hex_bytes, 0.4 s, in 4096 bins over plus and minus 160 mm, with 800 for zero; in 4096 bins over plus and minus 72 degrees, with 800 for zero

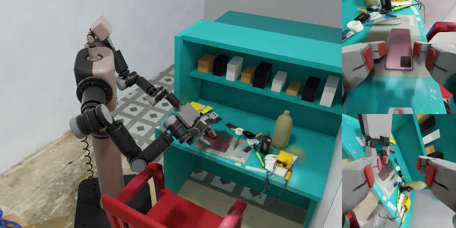R 204 1072 1473, 35 42 84, 58 -80 16, 106. L 241 1271 1572, 68 64 -36, -48 2 -88, 68. Camera 1294, 0 56 83, 100 0 0

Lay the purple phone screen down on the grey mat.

80080080080080080000287A80F7837FB7FA7F710A
